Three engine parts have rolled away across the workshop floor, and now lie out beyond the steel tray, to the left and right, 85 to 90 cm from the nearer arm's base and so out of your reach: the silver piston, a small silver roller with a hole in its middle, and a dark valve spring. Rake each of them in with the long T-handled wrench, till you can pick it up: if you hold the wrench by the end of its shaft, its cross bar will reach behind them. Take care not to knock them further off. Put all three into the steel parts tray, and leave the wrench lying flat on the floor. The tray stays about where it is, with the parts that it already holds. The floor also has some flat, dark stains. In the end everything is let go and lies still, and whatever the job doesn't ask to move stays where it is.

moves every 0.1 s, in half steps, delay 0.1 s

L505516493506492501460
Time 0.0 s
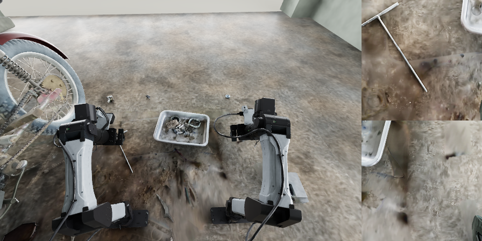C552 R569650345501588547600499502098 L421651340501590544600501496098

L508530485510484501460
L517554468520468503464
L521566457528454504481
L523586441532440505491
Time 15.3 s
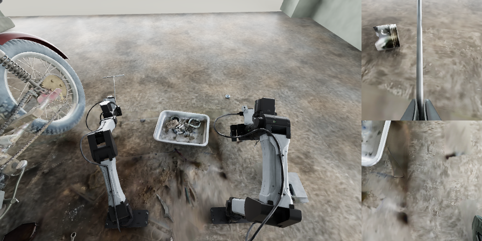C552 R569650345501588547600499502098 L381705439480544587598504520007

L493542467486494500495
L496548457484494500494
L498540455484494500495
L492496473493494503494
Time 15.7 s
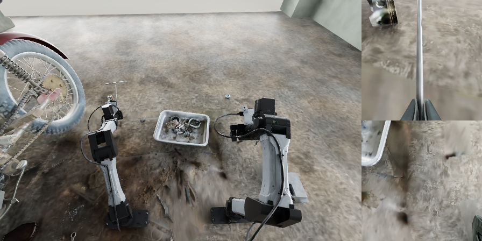C552 R569650345501588547600499502098 L383717434481554582598504520007

L488466486501494504495
L487452494505496505495
L487452494505496505495
L487452494505496505495
L487452494505496507495
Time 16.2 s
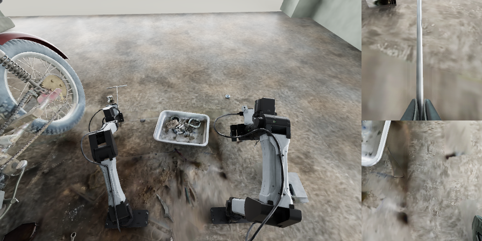C552 R569650345501588547600499502098 L383718433481555581598504521007

L487456494505496505495
L488470496503496505495
L492490497
L497508495
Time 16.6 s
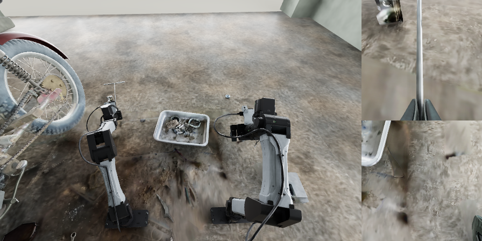C552 R569650345501588547600499502098 L381711433478551583597505523007

L500514498
L502512498
L502508500
L502508500
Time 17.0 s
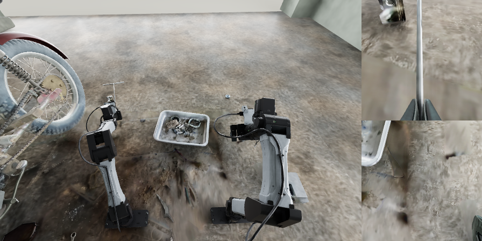C552 R569650345501588547600499502098 L381712432478552582597505523007

L502508500
L502508500
L502508500
L502508500
L502508500
L502506500
L502506500
L502506500
L502506500
L502506500
L500506500
L503518492492500497495
L506532485486500496495
L510546475479500493495
L511552469475500490495
L510548471477500493495
L508538475481500493495
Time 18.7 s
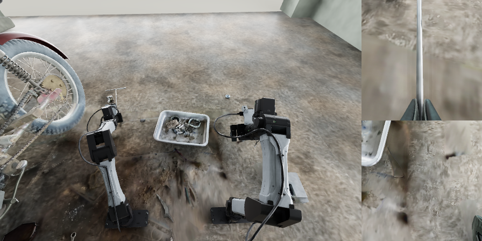C552 R569650345501588547600499502098 L382719428480563575597504522007

L505522468487500494495
L502510458488500496495
L500492447490500497495
L495466441492500497494
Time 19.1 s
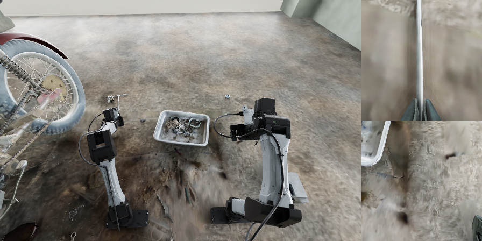C552 R569650345501588547600499502098 L384724422482569570597504522007

L493464434492500497494
L498466433494500499494
L506466430494500497494
L513466427494502497494
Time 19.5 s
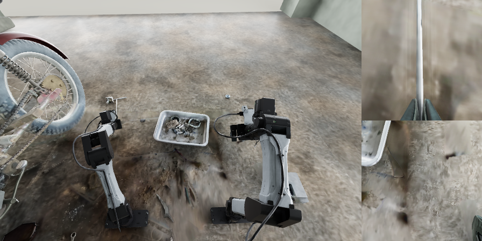C552 R569650345501588547600499502098 L384721411481572567597504523007

L518466416494502497494
L522464406494502497494
L525466399494502497494
L525468397494502497494
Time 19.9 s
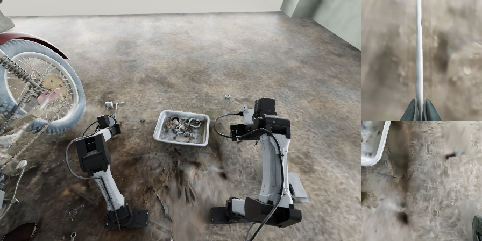C552 R569650345501588547600499502098 L387717396482576563597504523007

L527468397496502497494
L527470397496502497494
L529474397
L529478397499502496494
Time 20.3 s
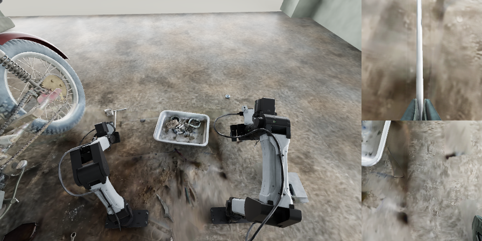C552 R569650345501588547600499502098 L392714377482578560597505523007

L529484397
L529484399
L531488401
L530490407
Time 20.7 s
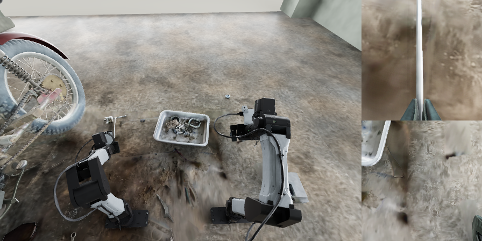C552 R569650345501588547600499502098 L396713359482578559597505524007

L528496421503504496494
L527502429503504496494
L525506441501506496494
L522506449501506496494
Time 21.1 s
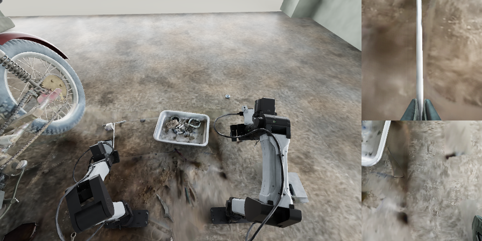C552 R569650345501588547600499502098 L399712346481578560597505524007

L518500485505506497494
L516494516507504497494
L515490537512504498495
L513488546518504499494
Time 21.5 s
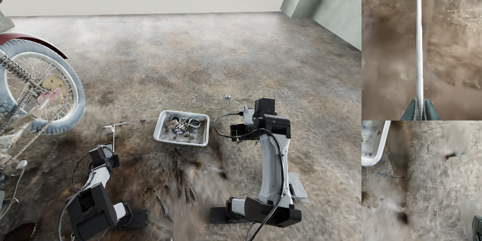C552 R569650345501588547600499502098 L400711346480575563597506523007

L528488532522504499494
L543492510525506498494
L582494490519512495495
L607482487517518494495
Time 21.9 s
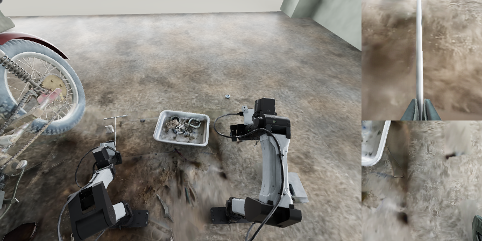C552 R569650345501588547600498502098 L405710349481565573598507520007

L635470489515524494495
L643470489511524496495
L646476481505522495494
L643482478501518494494
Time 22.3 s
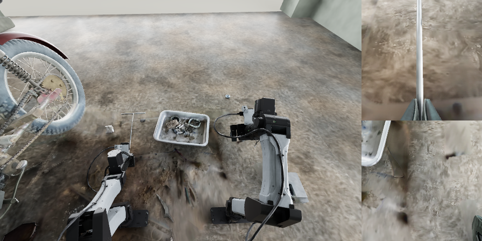C552 R569650345501588547600499502098 L431704348498559581600506498007

L635482477501514494495
L632478481503512496495
L630470485505512495494
L632458493507510495495
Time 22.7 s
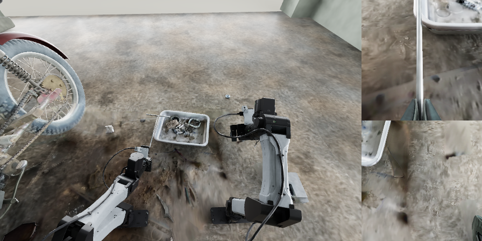C552 R569650345501588547600499502098 L457704342513560579597506479007

L635452500509510493495
L638452498509510493494
L638454498509512493495
L644450499509512493495
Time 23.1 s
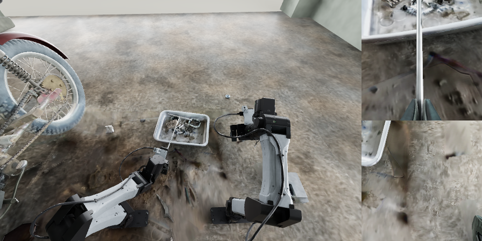C552 R569650345501588547600499502098 L481700339525559576593507464007

L648450499509514491495
L652450496509516491494
L652454494507518493495
L655456492507520493495
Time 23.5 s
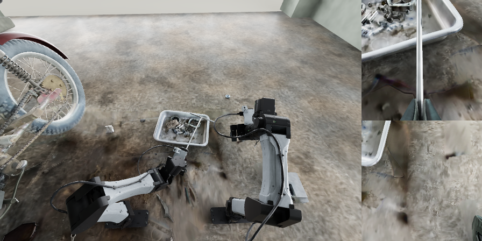C552 R569650345501588547600499502098 L506695337537557573587507451007

L647472493505518493495
L636490494503518496495
L609536500496514501495
L586572505489512506495
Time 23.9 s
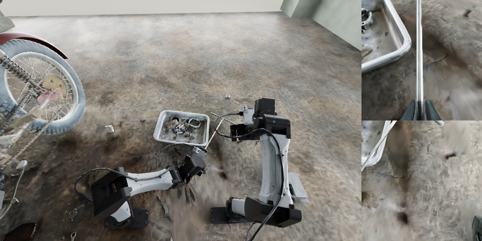C552 R569650345501588547600499502098 L528695337546556569581506442007

L557604510484508510495
L541616512482504510495
L531600511485502506495
L524582514488500502495
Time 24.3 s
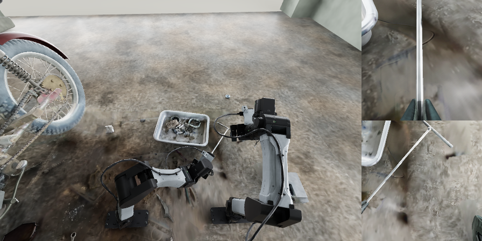C552 R569650345501588547600499502098 L534716336544566561577507437007

L518552517494496499495
L516534516497496495495
L514514514499494494495
L512504514499494494494
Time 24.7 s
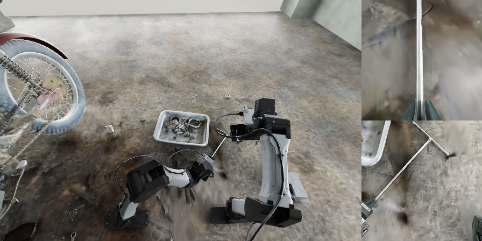C552 R569650345501588547600499502098 L535724337543568559577507436007

L510500514499494496495
L510500514499494496495
L510498514499494496495
L508498513499494496495
L504498511
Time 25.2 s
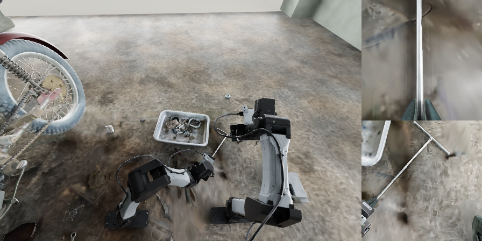C552 R569650345501588547600499502098 L536724338544568559577505437007

L501500506
hold
hold
hold
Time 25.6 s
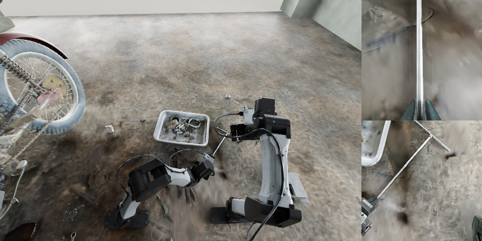C552 R569650345501588547600499502098 L536724338544567560578504438007

hold
L498500500502500502540
L498502500502500502540
L496504497500502502540
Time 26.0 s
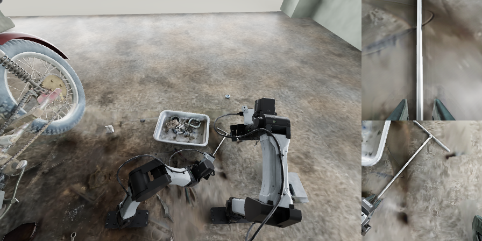C552 R569650345501588547600499502098 L537723339544566561579504439045

L495510495500502502523
L495510495498502502514
L495510495
L493512493
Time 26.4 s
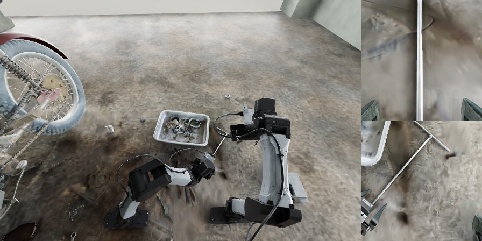C552 R569650345501588547600499502098 L537722339544566561579504439068

L493510493
L493510495
L495488493
L497464493
L499416496
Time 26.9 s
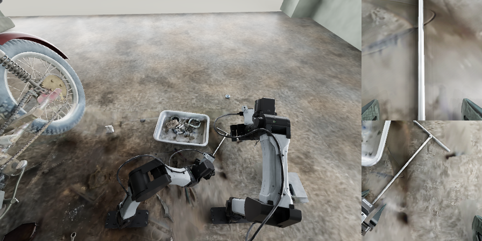C552 R569650345501588547600499502098 L535724338541569559579506439068

L506366499503502494500
L517326507506500487500
L523310511509500483500
L494342525506496485500
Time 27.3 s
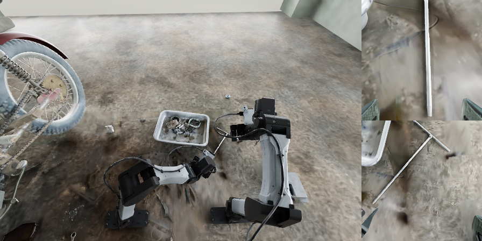C552 R569650345501588547600499502098 L533707337539572558578508438068

L466378539504492488500
L424426562499486494500
L402452575497482495500
L385468578496482497500
